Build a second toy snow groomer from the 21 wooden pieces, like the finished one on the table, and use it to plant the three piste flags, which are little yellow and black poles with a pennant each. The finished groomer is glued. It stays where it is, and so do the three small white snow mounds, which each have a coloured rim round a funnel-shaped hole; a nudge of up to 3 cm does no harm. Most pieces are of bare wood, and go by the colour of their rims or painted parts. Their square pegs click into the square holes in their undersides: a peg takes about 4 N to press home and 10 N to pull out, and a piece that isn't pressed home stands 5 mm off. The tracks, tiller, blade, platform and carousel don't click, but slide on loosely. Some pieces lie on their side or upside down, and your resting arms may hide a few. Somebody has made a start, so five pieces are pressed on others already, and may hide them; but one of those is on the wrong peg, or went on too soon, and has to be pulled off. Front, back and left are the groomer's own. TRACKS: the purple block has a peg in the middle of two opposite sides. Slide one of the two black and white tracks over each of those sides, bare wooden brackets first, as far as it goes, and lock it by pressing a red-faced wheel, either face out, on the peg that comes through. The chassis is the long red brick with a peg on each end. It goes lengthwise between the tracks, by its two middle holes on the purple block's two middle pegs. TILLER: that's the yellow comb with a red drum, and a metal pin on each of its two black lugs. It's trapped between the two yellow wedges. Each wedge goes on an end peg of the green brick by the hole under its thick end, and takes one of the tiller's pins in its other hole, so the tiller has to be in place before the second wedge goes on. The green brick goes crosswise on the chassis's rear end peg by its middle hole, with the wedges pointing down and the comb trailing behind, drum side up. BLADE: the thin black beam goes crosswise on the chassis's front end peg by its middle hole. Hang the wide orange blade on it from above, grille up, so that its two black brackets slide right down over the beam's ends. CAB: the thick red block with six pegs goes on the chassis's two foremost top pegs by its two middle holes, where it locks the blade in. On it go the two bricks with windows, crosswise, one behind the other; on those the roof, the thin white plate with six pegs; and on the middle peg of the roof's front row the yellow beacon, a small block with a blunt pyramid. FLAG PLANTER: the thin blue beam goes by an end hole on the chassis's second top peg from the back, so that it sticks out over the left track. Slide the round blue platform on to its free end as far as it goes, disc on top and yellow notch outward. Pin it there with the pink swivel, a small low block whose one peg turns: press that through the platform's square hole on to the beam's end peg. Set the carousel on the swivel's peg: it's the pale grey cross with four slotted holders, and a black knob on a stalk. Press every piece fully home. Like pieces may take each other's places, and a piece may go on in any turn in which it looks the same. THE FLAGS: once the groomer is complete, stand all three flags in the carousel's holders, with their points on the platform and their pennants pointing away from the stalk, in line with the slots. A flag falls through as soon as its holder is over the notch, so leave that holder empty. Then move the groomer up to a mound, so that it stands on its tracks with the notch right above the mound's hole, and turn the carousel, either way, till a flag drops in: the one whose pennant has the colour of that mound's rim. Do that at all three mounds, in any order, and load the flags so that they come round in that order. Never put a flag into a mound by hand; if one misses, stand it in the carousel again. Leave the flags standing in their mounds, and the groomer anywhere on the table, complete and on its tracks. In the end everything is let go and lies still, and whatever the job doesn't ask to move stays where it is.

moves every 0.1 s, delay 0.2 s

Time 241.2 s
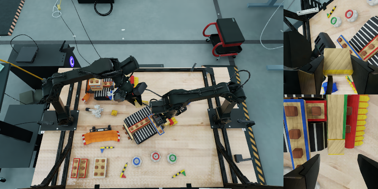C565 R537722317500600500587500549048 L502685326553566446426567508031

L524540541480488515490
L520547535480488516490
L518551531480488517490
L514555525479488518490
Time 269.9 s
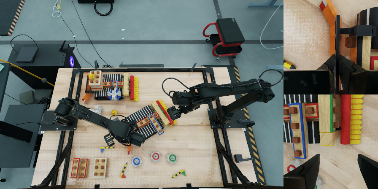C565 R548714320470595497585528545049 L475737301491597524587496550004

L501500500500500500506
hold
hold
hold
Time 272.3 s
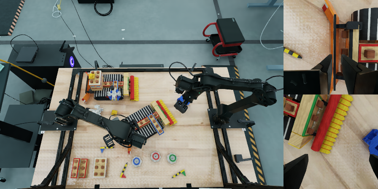C565 R558718338475597497552515584079 L476727298491597524586496550012

R525515526507471500500
R526516524506471500500
R525517521506472501500
R524518519506472502500
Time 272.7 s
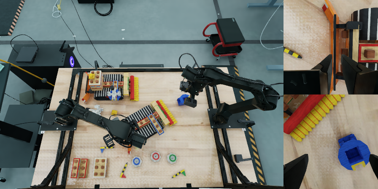C565 R568724349477597496516508598079 L476727298491597524586496550012

R517519513505479502500
R510520508504485502500
R503512503502493501500
R501504501
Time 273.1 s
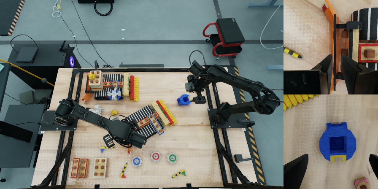C565 R575731354476597495487502599079 L476727298491597524586496550012

hold
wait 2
R496510500
R493521499
R493526498
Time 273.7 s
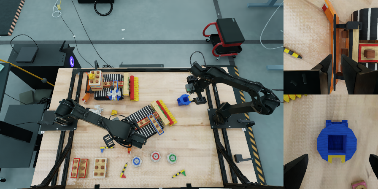C565 R576733354476597495483501598079 L476727298491597524586496550012

R493525499
R494522499
R495518499
R497513499
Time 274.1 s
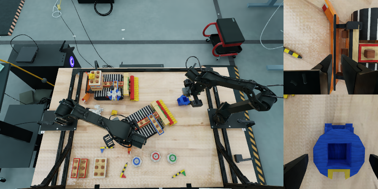C565 R573744354476597495483501598079 L476727298491597524586496550012

R498510500
R499505500
hold
R500500500500500500460
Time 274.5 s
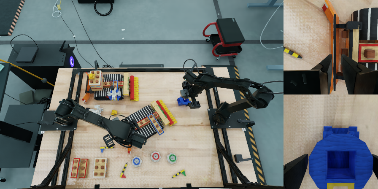C565 R572748354476597495483501598079 L476727298491597524586496550012

R500500500500500500460
R500500500500500500460
R500500500500500500460
R500500501500501500460
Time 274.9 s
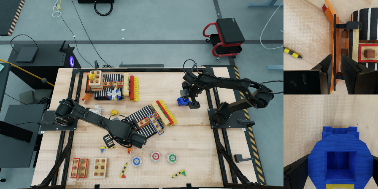C565 R572748354476597495483501599071 L476727298491597524586496550012

R500500500
hold
hold
hold
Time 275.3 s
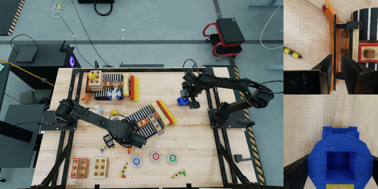C565 R572748354476597495483501599071 L476727298491597524586496550012

R500493500 L506495501501512497539
R500487500 L512489502501524493539
R499477500 L515492504503533492527
R500471499 L515498504505535492508
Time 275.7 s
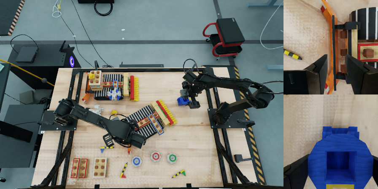C565 R572746354476597495483501599071 L477725298498597526593493536043

R493461494499505498490 L513501505509535493500
R489456488497510495490 L512500506510535493500
R482454477496516493490 L511499507513535494500
R478456470496520492490 L510499507514534495500
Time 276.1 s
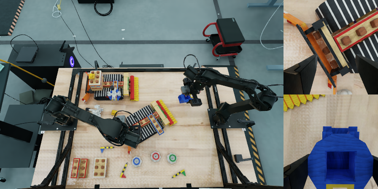C565 R570734352477597495487502599071 L482725300518594529598483494051

R475466464497523491490 L509498507517533494500
R474475462498523491490 L508498507518532494500
R475484457501523492490 L507497509521530495500
R476489454503523494490 L507496510522529495500
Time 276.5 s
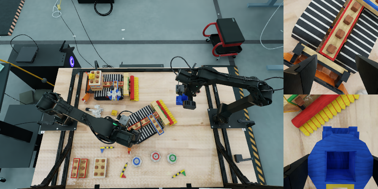C565 R561718340488599495515507599071 L486724302540586532582482446051

R478495449504523496490 L509500512520523496500
R479500447505523497490 L512504512517518497500
R482505443505522500490 L508503507509509498500
R485509442506521502490 L502501503503503499500
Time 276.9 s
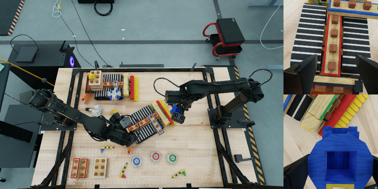C565 R551715321496600502545500589071 L490724306558574535555496416051

R490514442506520504490
R492517443506520505490
R493522445505520508490
R493526447504520509490
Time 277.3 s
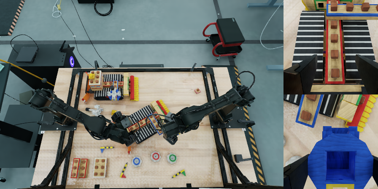C565 R545719298495599512569494572071 L491725307561571535550500413051

R485525472502516508490
R477521494501512507490
R478512512501506504490
R485505517501503502490
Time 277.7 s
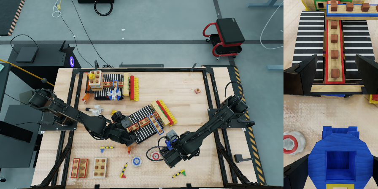C565 R539730283488597520585500552071 L491725307561571535550500413051

R493501511
R498500504
hold
hold
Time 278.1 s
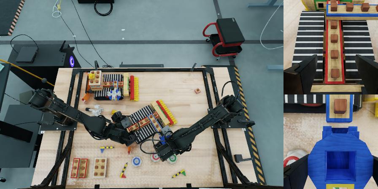C565 R535732288487597521587500550071 L491725307561571535550500413051

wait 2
L507508505
L515515508
L518519511
L516519510
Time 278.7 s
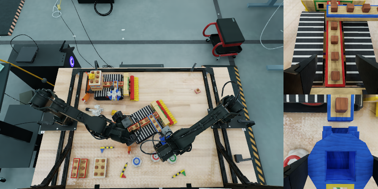C565 R535732287487597521587501550071 L494727309561571536550500414051

L514516508
L512513507
L509509505
L506507503
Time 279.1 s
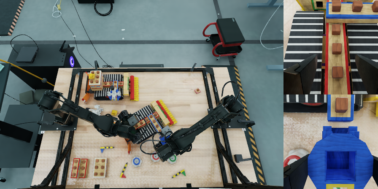C565 R535731287487597521587501550071 L499734312561571535550500414051

L503504502
L501502500
L500500500501500500460
L500500500501500500460
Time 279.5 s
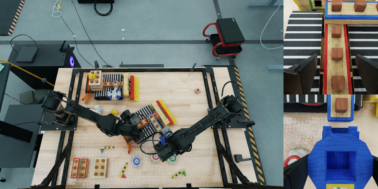C565 R535731287487597521587501550071 L501736313561571535550500414051

L500501500500500500461
L500501500500500500469
L500500500500500500469
L500500500500500500469
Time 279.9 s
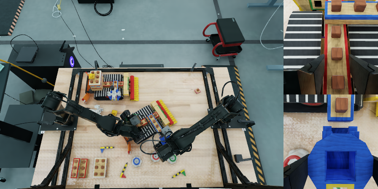C565 R535732287487597521587501550071 L501736313561571536550500414031

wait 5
R498500503
R498501504
R498501505
R498500505
R497500506
R496500507
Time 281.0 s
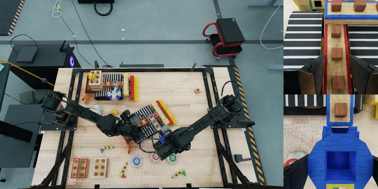C565 R535732289487597521587501549071 L501736313561571536550500414031

R497500505
R499500502
hold
hold
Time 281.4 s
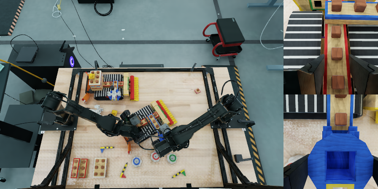C565 R533732291487597521587501550071 L501736313561571536550500414031

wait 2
R497500505500501501490
R493500512
R492500514501500500490
R492500514
R492500515502500500490
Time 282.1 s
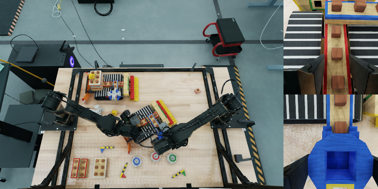C565 R531732294486597521587501549071 L501735313561571536550500414031

R492501515
R492501514
R492501515501501499490
R490501517
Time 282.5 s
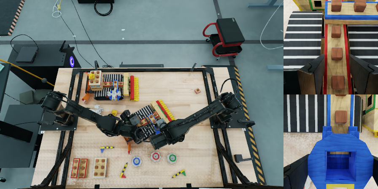C565 R529731299487597522587501550071 L501735313561571536550500414031

R492501514501500500490
R495501509
R498501506
R501501500
